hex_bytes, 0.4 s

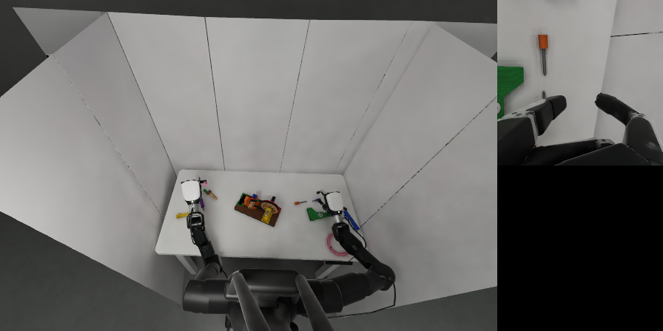R 414 1020 620, -30 68 67, -14 -72 68, 29, tips -8 125 177, -6 175 177, -9 119 109, -35 125 113, -59 129 105. L -257 929 651, -3 59 81, -3 -81 59, 23, tips 7 127 180, 8 173 178, 12 121 112, 39 124 115, 64 129 106. Camera 1200, 1 77 64, 100 -1 0

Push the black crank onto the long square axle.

800800800800800800ABE7FE7F48038008008008008008008008008008008008007ED8027F0802801825FFF800800800800800800800800800800800800800800800
